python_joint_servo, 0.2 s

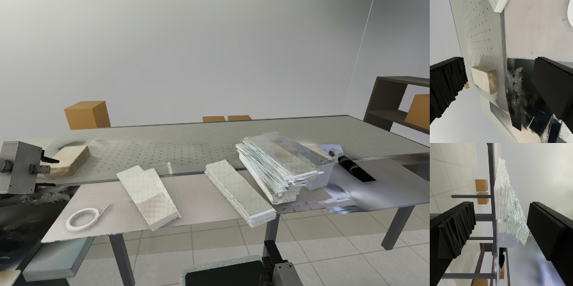R joints 109 -93 -127 -95 -74 55 -5, 527 -159 17, 99 11 0, 0 0 100, 60. L joints 60 38 -83 -96 -38 63 50, 716 571 177, 77 1 -64, -64 -3 -77, 72. Base. Head 0 25. Camera 115 0 569, 91 0 -42, 0 -100 0
right.servo_j([1.903, -1.617, -2.216, -1.650, -1.284, 0.954, -0.081])
right.gripper.move(0.060)
left.servo_j([1.049, 0.656, -1.456, -1.676, -0.672, 1.105, 0.866])
left.gripper.move(0.072)
base.move(0.000, 0.000, 0.000)
head.move(0.000, 0.431)

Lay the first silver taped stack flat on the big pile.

base.move(0.010, 0.002, -0.004)
